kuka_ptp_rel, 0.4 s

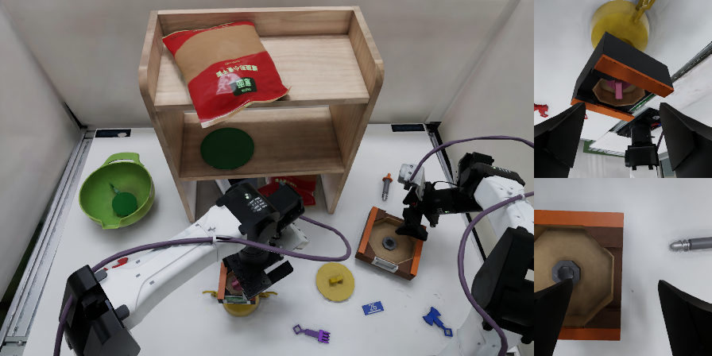R joints -20 115 89 -60 -44 -84, 398 -349 85, 29 64 -71, 91 -41 0, 88. L joints -50 111 105 -83 1 9, 221 53 148, 0 -1 -100, -85 -53 1, 76. Camera 0 11 831, 56 -2 -83, -1 -100 2

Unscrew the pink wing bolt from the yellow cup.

R: GRIP(89.0)
L: PTP_REL {A1 -0.17, A2 -0.01, A3 0.10, A4 -0.11, A5 0.15, A6 0.08}
L: GRIP(36.3)
